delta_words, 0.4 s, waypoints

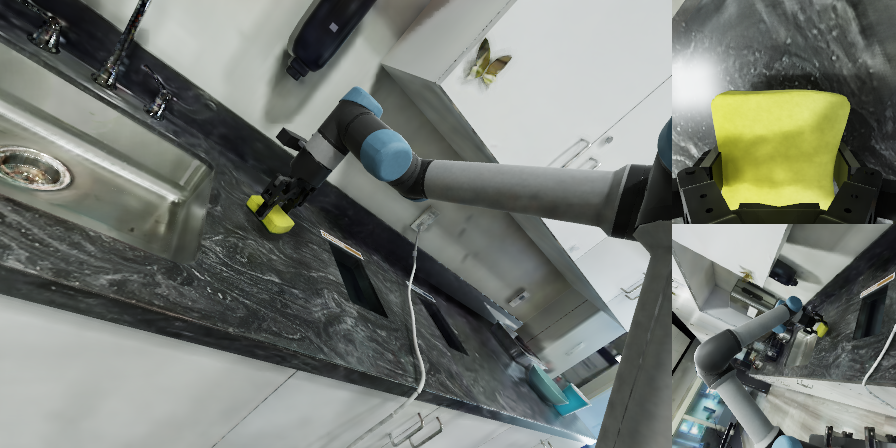R 44 257 609, 0 100 -1, 51 1 86, 66. Camera 441, 25 28 93, 75 -66 0

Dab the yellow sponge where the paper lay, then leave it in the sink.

R right 137 down 24 near 46 tipaway 0 close 40
